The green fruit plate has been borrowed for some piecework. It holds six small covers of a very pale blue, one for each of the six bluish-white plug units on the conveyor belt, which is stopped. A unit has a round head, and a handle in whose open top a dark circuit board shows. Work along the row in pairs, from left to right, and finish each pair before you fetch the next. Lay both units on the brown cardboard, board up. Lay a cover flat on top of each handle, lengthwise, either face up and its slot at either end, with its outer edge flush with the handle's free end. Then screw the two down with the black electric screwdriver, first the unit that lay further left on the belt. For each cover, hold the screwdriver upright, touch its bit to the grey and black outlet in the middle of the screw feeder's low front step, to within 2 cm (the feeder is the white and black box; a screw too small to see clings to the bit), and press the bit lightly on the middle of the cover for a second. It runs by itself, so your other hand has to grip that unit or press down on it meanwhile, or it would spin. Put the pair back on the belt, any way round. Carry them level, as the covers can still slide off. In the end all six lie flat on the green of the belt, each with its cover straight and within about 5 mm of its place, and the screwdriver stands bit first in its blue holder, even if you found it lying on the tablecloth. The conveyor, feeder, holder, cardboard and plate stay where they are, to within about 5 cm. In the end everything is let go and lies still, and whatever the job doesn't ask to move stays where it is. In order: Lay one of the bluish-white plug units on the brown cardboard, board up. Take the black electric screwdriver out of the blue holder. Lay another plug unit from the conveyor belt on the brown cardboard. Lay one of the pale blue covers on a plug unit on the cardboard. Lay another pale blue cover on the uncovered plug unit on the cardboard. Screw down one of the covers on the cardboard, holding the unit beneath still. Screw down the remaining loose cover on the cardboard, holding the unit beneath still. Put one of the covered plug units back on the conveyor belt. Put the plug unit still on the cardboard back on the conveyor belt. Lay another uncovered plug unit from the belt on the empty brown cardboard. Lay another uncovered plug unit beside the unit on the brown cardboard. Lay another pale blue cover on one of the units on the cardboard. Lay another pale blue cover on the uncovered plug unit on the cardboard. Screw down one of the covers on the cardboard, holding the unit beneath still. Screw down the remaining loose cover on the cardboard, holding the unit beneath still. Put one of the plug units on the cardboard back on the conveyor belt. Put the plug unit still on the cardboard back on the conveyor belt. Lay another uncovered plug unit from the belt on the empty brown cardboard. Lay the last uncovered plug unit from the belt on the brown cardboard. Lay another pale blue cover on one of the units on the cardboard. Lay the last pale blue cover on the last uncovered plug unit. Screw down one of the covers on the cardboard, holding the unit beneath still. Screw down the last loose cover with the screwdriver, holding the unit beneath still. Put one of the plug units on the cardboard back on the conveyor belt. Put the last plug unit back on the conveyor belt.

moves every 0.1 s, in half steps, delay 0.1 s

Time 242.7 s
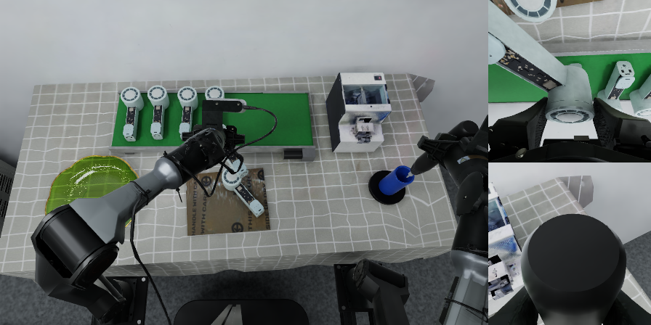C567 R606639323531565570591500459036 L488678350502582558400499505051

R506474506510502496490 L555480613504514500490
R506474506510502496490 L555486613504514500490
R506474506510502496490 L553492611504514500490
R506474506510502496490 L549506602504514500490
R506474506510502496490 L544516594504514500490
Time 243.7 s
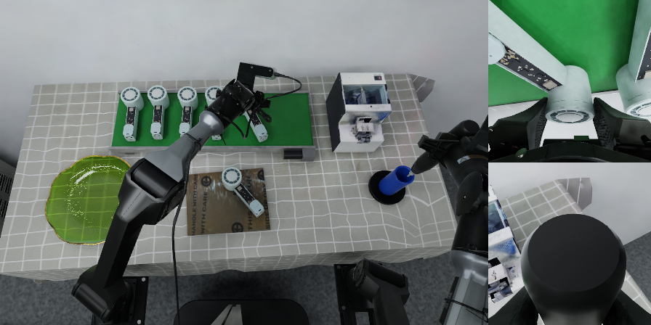C567 R606639323532564570591500459036 L505692382509583554402497521051

R504478504508500496490 L503496514508500494490
R504478504508500496490 L499494512506500496490
R504478504506500496490 L498492510
R504478504506500494490 L496492510504498500517
R504478504506500494490 L496492510504498500517
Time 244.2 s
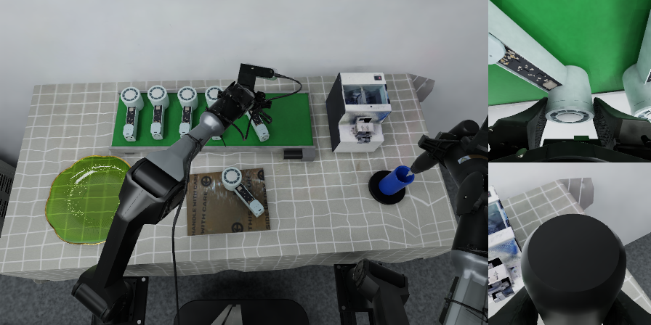C567 R606639323531564570591501459036 L506693383511582556402499522053

R504478504506502496490 L496492508504498498511
R506478504506502496490 L496492508
R506478504506502496490 L496492508
R504480504506500496490 L496490508
R504480504506500496490 L496490508
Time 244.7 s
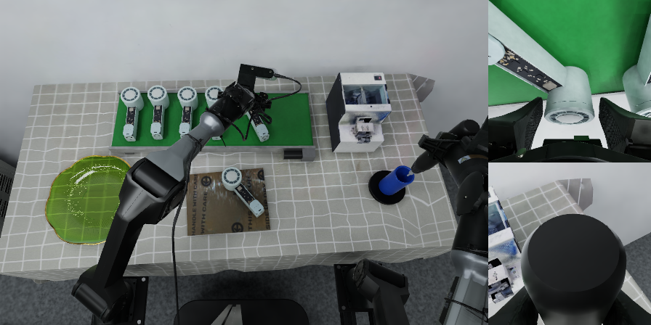C567 R606639323532564570591500459036 L506693383511582556402499522066

R504480504506502496490 L496490508
R504480504506500496490 L496490508
R504480504506502496490 L496490506
R504480504506500496490 L496490506
R504480504508502496490 L496490506
R504480504506502496490 L496490506
R504480504508500496490 L496490506
R504480504506500496490 L496492506
R504480504506500496490 L498492504
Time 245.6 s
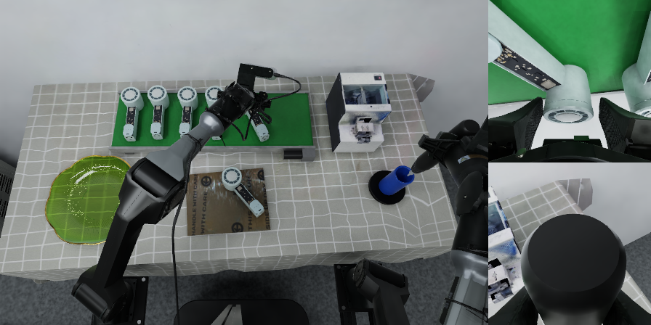C567 R606639323532564570591500459036 L506693383511581557402499521066

R504480504506500496490 L500494502
R502480504506500496490 L500496502
R504480504506500496490 L500496500
R504480504506500496490 L500496500
R504480504506500496490 L502496500
R504480504506500496490 L502496502
R504480504506502496490 L500496502
